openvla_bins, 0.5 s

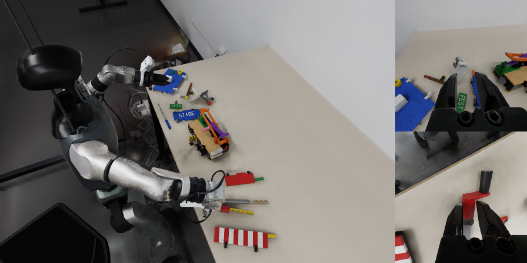R 38 234 812, -3 29 96, 2 -96 29, 17. L -125 -210 989, 92 5 38, 21 76 -62, 24. Camera 792, 0 -64 -77

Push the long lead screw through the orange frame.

128 115 110 129 128 129 0 128 128 128 128 128 128 74
